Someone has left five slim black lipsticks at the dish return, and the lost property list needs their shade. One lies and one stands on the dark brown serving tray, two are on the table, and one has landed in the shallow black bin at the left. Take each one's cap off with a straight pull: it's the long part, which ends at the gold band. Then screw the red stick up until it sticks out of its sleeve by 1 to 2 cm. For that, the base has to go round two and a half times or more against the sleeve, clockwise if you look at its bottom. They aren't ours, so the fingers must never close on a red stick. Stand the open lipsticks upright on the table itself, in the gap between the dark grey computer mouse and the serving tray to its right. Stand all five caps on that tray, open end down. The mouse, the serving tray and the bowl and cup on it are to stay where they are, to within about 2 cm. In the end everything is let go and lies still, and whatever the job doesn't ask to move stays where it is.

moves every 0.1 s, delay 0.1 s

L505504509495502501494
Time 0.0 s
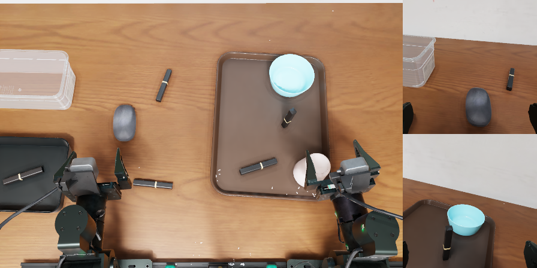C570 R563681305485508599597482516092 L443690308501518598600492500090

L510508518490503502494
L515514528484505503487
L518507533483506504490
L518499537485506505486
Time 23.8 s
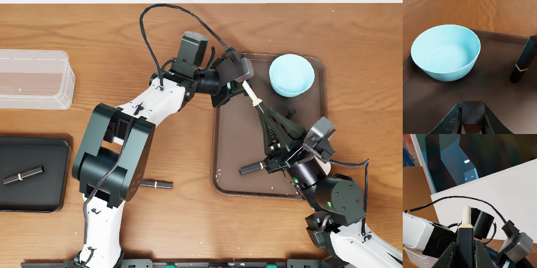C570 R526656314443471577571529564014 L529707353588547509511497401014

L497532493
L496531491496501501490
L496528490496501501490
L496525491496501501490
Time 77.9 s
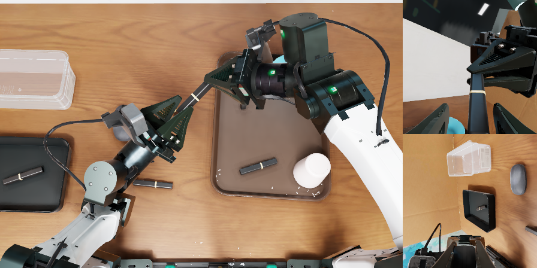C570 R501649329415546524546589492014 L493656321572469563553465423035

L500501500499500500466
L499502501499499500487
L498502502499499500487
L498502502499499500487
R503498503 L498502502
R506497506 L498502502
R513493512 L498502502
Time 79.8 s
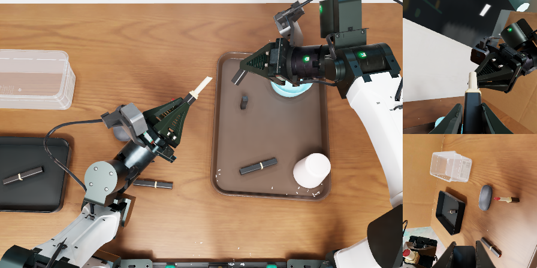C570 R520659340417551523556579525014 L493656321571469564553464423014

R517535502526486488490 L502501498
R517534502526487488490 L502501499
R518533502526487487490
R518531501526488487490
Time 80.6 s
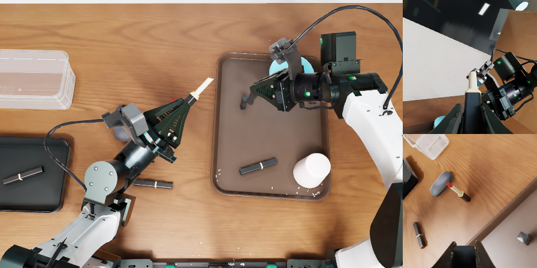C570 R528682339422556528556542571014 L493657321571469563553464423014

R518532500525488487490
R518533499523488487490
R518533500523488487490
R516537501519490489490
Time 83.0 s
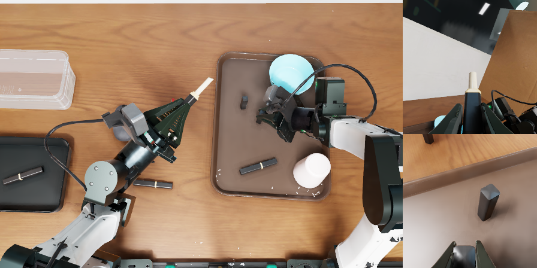C570 R536718338426558535543500590014 L493657321571470563553464423014

hold
hold
hold
hold
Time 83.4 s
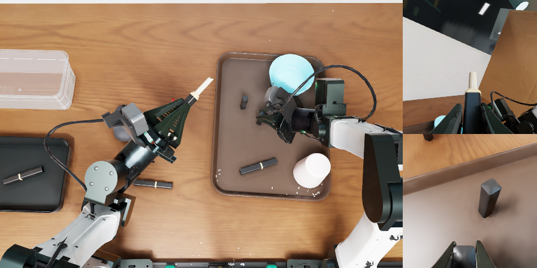C570 R536718338426558535543500590014 L493657321571470563553464423014

hold
R500500500500500500523
R500499500500500500523
R500499500500500500517
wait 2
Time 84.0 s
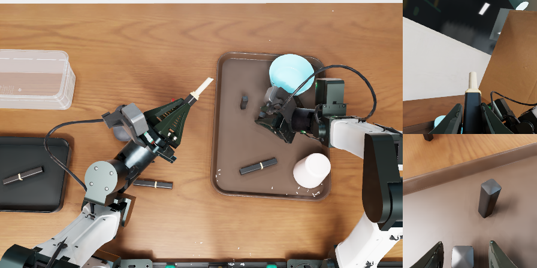C570 R536718338426558535543500590035 L493657321571470563553464423014

hold
R502489499 L500500500487506488490
R504478498 L500500500474512475490
R504462498500502501500 L500500500466515468490
R503444503503503503500 L500501500462517465490
R501443507505503503500 L500500500467514470490
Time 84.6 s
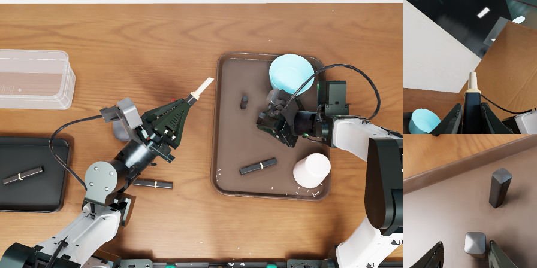C570 R537714333427561531544508589035 L494656320571468563531434431014

R494444506501506507506 L500501500464516467490
R488446500495510510506 L500500500461517464490
R482445495489513513508 L499500500457519460490
R477445492486514515506 L499500500455520458490
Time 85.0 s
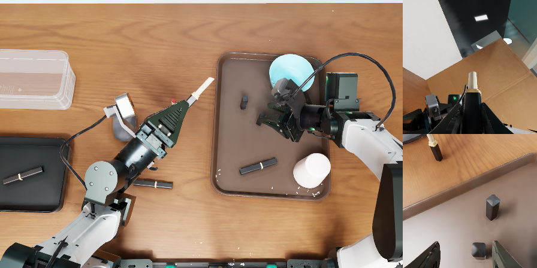C570 R536701333426558535551514585043 L494655319569467564495409458014

R475449490484515516507 L500500499466515469490
R476451489482517516505 L500501499479509481490
R477453488481518516507 L500500499489505490490
R478455488480518516505 L499500500495502495490
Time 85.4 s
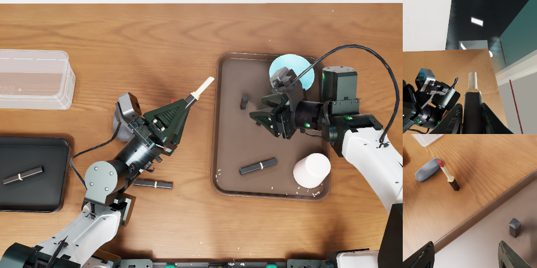C570 R527685330423552537559537572053 L494655319568467565468406486014

R479457487479519516507 L500500500497501498490
R480458487479519516505
R480456488479519515507
R481455489480519515505 L499498499
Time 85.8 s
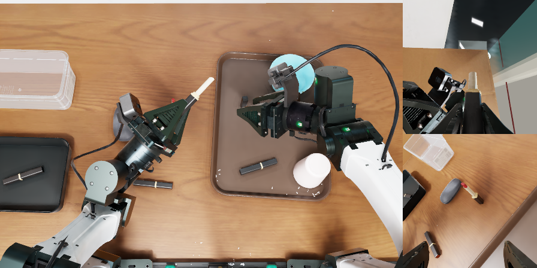C570 R520676325422549538562557554061 L494655319568467565466407488014

R481452491481520515505 L499498499
R481447493483521516500 L500498499
R481445493484521516500
R482446492483521516500
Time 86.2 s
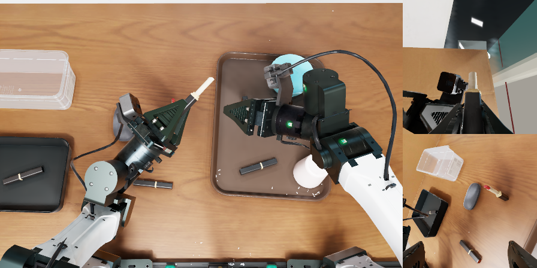C570 R513666322422547541561573530066 L494655319568467565466407488014

R483447492483521516500
R484447493484521516500
R484452499486520515500
R484457504489518514500
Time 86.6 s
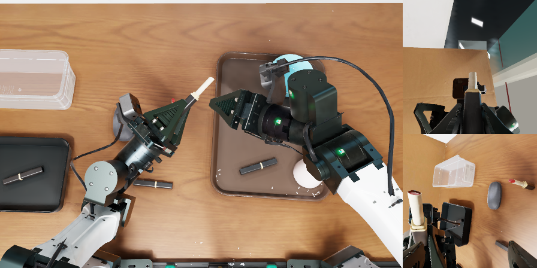C570 R505655318423546544554584506066 L494655319568467565466407488014

R486470511493514510500
R488483515496510506500
R490492517498508503500
R491490515500506503500
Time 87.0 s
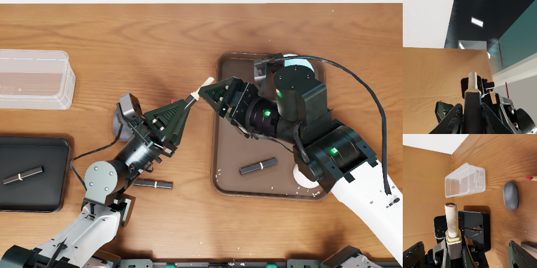C570 R501652322425546547549587493066 L494655319568467565466407488014

R493484511502504503500
R494483510504503503500
R494484509504502502500
R493486509504502502500
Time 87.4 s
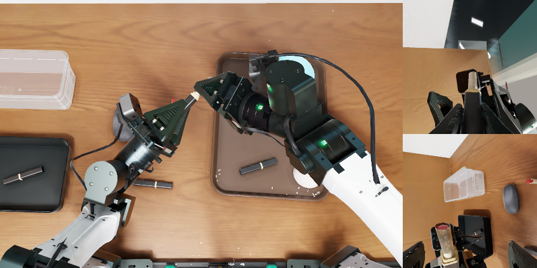C570 R500653324425546548548587491066 L494655319568467565467407488014

R493486510504502502500
R493485509504502502500
R495484506504502502482
R496482504504502502482
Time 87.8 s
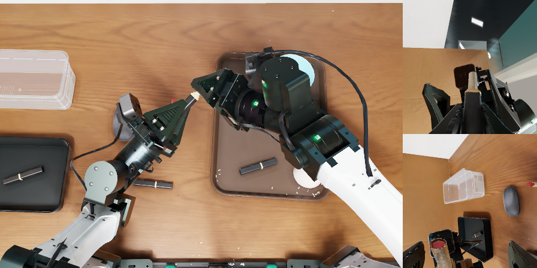C570 R498654326426546548548587491057 L494655319568467565467407488014

R497482503504501502491
R497482503504501502500
R497483503504501502500
R497483503504501502500
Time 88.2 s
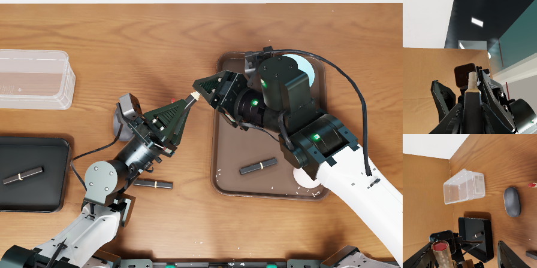C570 R498653326425545549547588491048 L494655319568467565467407488014

R498486502503501501482
R499492501502501501482
R500496501501501500491
hold
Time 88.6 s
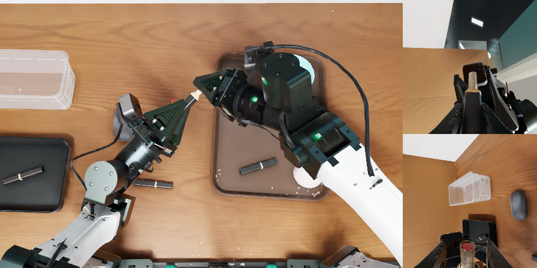C570 R497650327425543551546588493031 L494655319568467565467407488014

hold
hold
hold
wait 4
R500501499500500500476 L500500500502500501490
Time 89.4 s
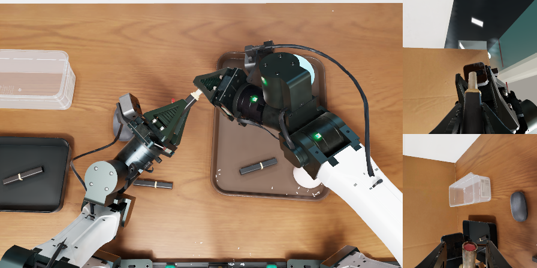C570 R497650327425543551546588493023 L494655319568467565467407488014

R500500499500500500476 L500500500503499502490
R500501499500500500491 L499500500519492517490
L500502500534485532490
L501502500546480543490
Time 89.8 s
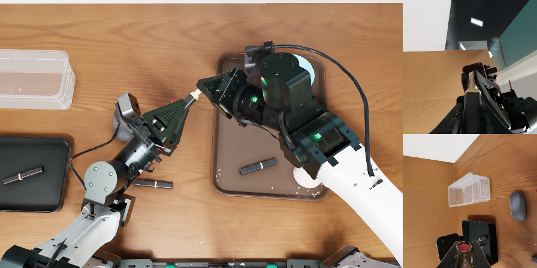C570 R498650327426543551547588493009 L494655319568466565479406474014

L501502500552477549490
L501502500555475552490
L500502501556475554490
L500503501557474554490
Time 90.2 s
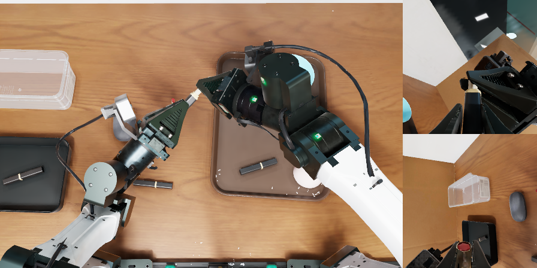C570 R498650327426543551547588493009 L494656320570467563531434431014

L500503501557474555490
L501504501557474555490
L501504502557474555490
L500504502557474555490
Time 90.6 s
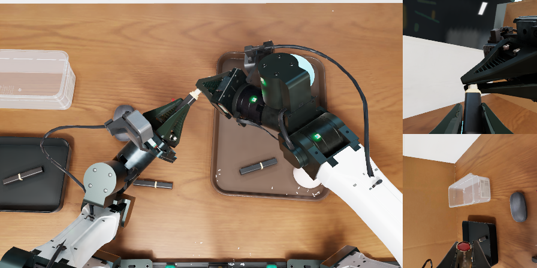C570 R497650327426543552546588493009 L492655321572470562568514428014

L500504502557474555490
L501504502557474554490
L501504502557474554490
L500504502556473554490
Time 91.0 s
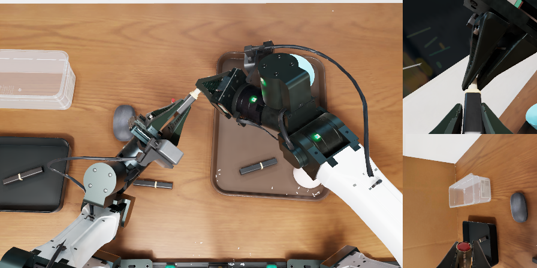C570 R497650327426543552546588494009 L492655321572472564559572464014

L500504503556473554490
R501502500 L499503503557473554490
R501501499 L499503503557473553490
L499502503543479541490
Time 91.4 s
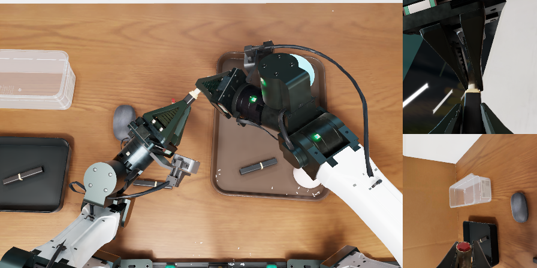C570 R497649327426542552546589494009 L491653321571474566513596524014

L499502503530485528490
R501501499500500500522 L499502502500498501490
R500501499500500500522 L499502502475509478490
R500501499500500500512 L499502502457517461490
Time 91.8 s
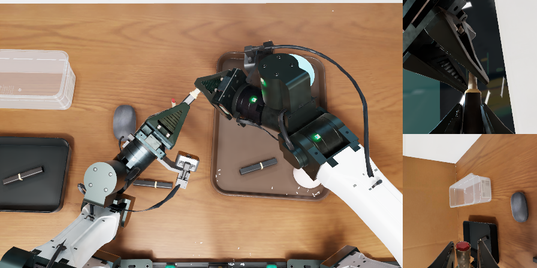C570 R497650327426543552546588493030 L491653321570474566502594534014

L499500502448522451490
L499500502443524447490
L498501502440525445490
L499501502439526444490
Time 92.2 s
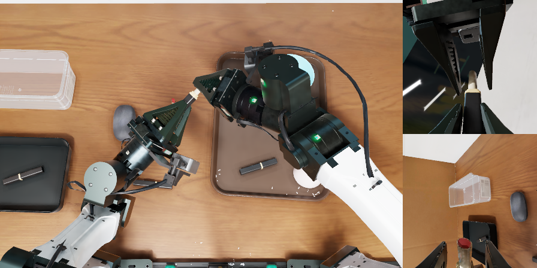C570 R497650327426543552546588493030 L492655321572474564544589487014

L499501502439526443490
L499501502438526443490
L499502503438526443490
L499502503438526443490
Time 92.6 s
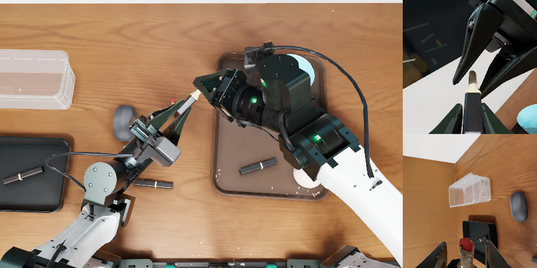C570 R497650327426543552546588493030 L493656321573472562568534436014

L498502503438526444490
L498502503438526444490
L499502503438526444490
L500503502438526444490
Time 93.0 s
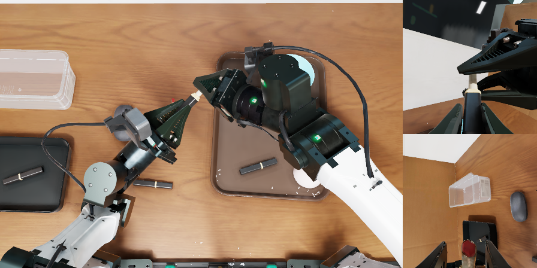C570 R497650327426543552546588493030 L494656320572469562548459423014

L499502503438526444490
L498502503438526444490
L499502503438526444490
R500500501500500500488 L499502503452520456490
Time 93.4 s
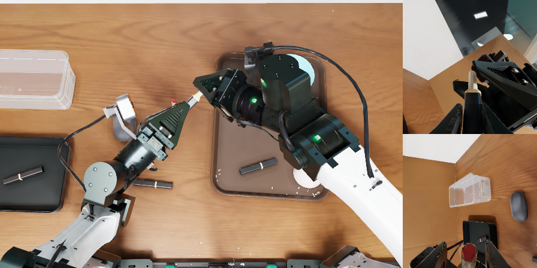C570 R497650327426543552546589493030 L494655318570467563495410458014

R500500501500500500488 L499502503466514469490
R500500500500500500482 L499502503496500497490
R500500500500500500488 L499502503521489520490
L499503503539481536490
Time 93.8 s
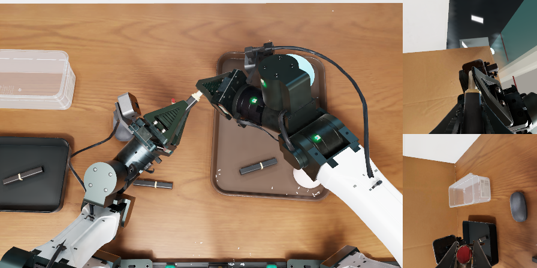C570 R497650327426543552546588493009 L494655318570466563485407468014

L499503503549477546490
L499503503553475550490
L499503503556473552490
L499504503557473553490
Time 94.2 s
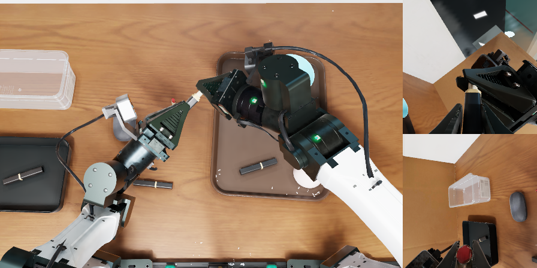C570 R497650327426543552546588493009 L494655319572467562528433431014

L499504504557472554490
L498505504557472554490
L498504505558472554490
L498505505557471554490
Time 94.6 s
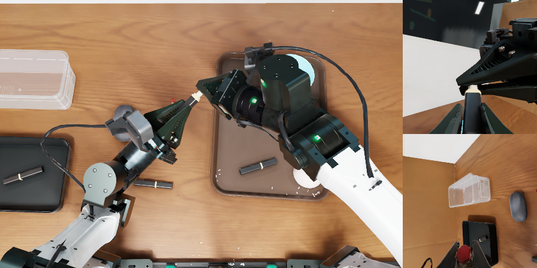C570 R497650327426543552546588493009 L493655320574470560566513426014

L498505505557471554490
L497504505558471554490
L497504506557471553490
L497504506557471553490
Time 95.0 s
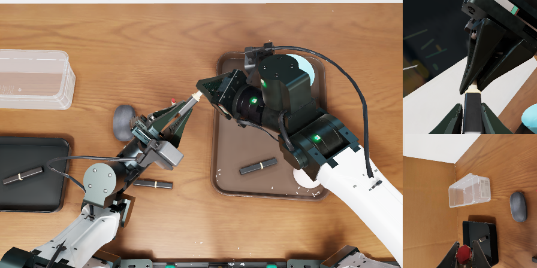C570 R497650327426543552546589493009 L493655320574472561558572463014

L497504506557470553490
L496503506558470553490
L495503506558470552490
L495503506544476540490
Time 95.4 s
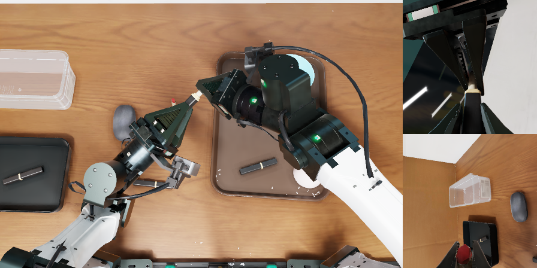C570 R497650327426542552546589493009 L492653320572474564513596524014

L496503506530482527490
R500500500500500499522 L496502506499496500490
R500500500500500499522 L495502506474507477490
R500500501500500499512 L496502505455516460490
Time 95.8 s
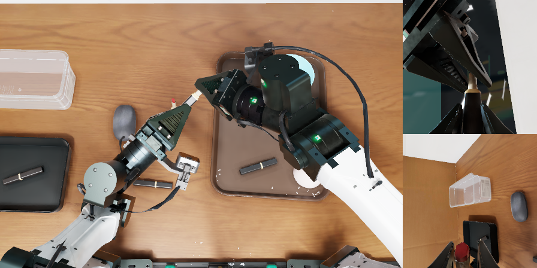C570 R497650327426543551546588493030 L492653320571474565498592539014

R500498502 L497502504445521451490
R500498501 L498502504441523446490
R499498501 L498501504438524444490
R500500501 L497502504437525443490
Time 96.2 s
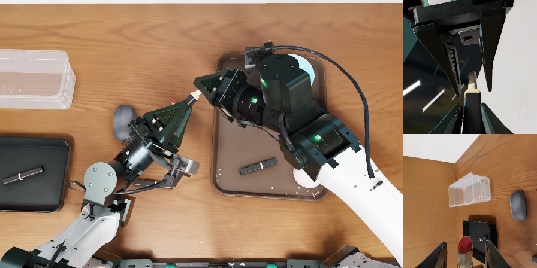C570 R497650327426543551546588493030 L492654321572474564544589486014

L497501504437526442490
L498501503437526442490
L498502503437526442490
L498502503437526443490
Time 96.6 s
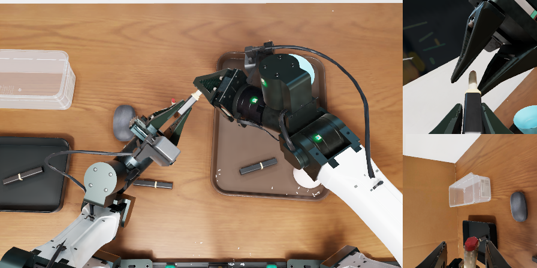C570 R497649327426543552546588494030 L493656321573472562568532434014

L498502503437526443490
L498502503437526442490
L499502503437526442490
L498503503437526443490
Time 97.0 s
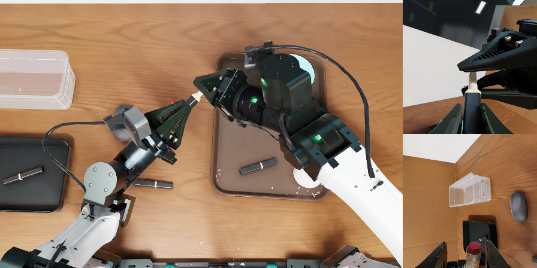C570 R497649327426543552546588494030 L494656319572469561545454423014

L498502504437526443490
L498503503437526443490
L499503503437526443490
L499503503454519458490
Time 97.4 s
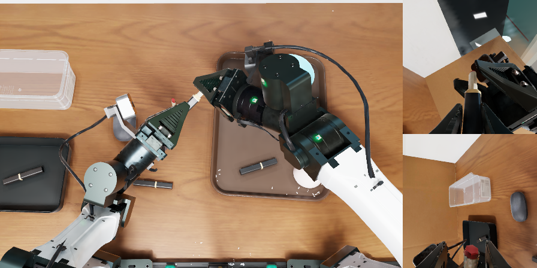C570 R497649327426543552546588494030 L495655318570467563491408462014

L498503503471511473490
L498503503484505486490
L498503503491502492490
L498503503494501495490
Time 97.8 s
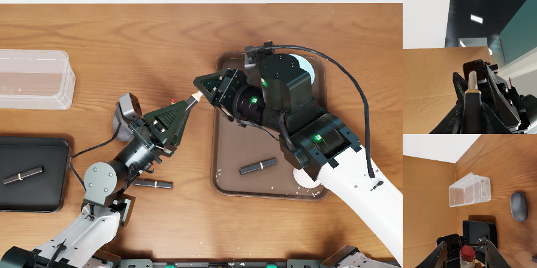C570 R497649327426543552546588494030 L495654318569466564469406484014

L498503503496500497490
L499503503497500498490
L499502502
hold
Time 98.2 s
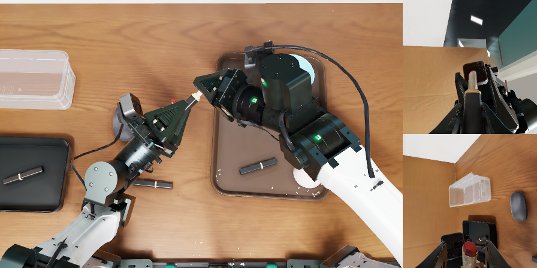C570 R497649327426543551546588494030 L494655319569467564466407488014

hold
hold
R500500500500500500476 L500500500502499502490
R500500500500500500476 L500500500503498503490
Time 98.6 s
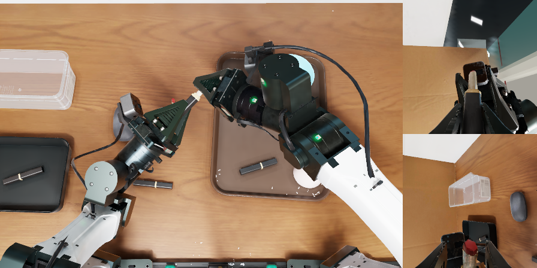C570 R497650327426543551547588493015 L494655319569467565466407488014

R499500500500500500491 L500500500519491518490
L501501499535485533490
L500501500547479545490
L501502500553476551490
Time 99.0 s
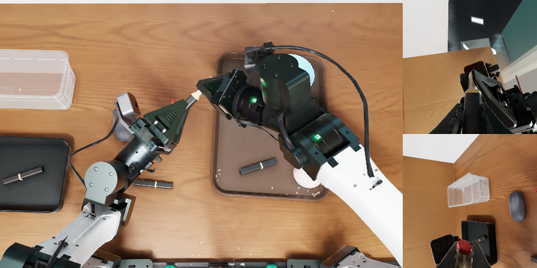C570 R498650327426544551547588493009 L494655319569466564489408463014

L501502499556475554490
R500498500 L501502499557474555490
R500497500 L501501499558474556490
R500497500 L501502500558474556490
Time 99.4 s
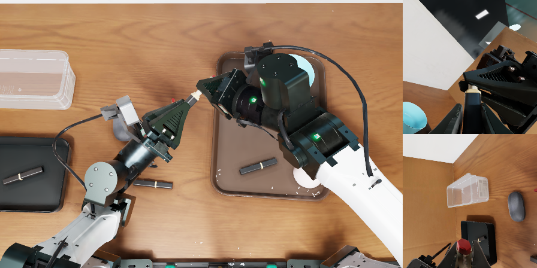C570 R498651327426544551547588493009 L494656320571468562541447426014

R500497500 L500501500559473556490
R500497500 L500502500559473556490
R500497499 L500502501558473556490
R500497499 L500502501558473555490
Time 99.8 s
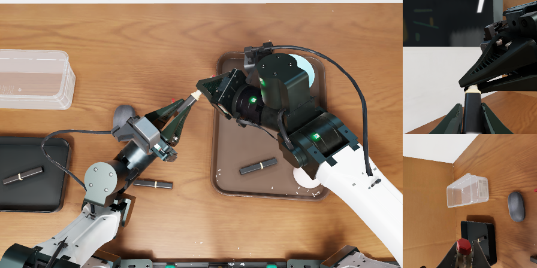C570 R497651327426544551547588493009 L493656321573471562568522430014

R500497499 L499502501558473555490
R501497499 L499502502558472555490
R501498499 L499502502558472555490
R500498499 L499502502558472555490
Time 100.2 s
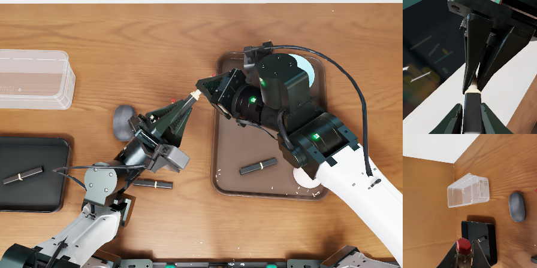C570 R497650327426543552547588493009 L492655321573473563551583477014

R500499498 L498501503545478542490
L498501503531484530490
R501499499500500501522 L498501502501497502490
R501500499500500501522 L498501502477508479490
